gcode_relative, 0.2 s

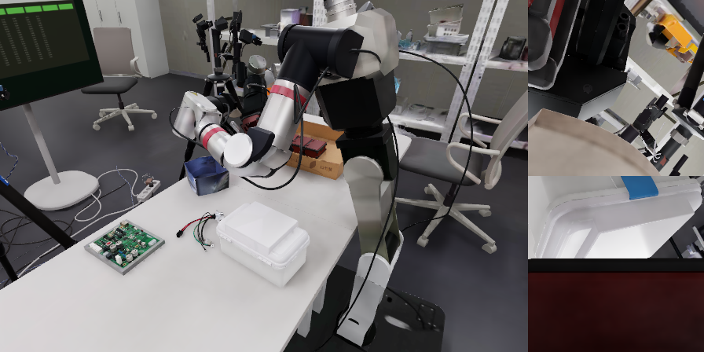R 258 59 293, -50 67 -55, -86 -31 41, 73. L 355 97 357, 23 -94 -25, 68 33 -65, 45. Camera -332 924 745, 46 -71 -53, -84 -54 0

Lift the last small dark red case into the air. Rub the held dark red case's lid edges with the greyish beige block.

T1 G91 G1 X-15.0 Y-6.6 Z-27.7 A-0.5 B-3.7 C-0.5 S31.9
T2 G91 G1 X5.9 Y7.8 Z10.9 A0.0 B0.0 C0.0 S0.0
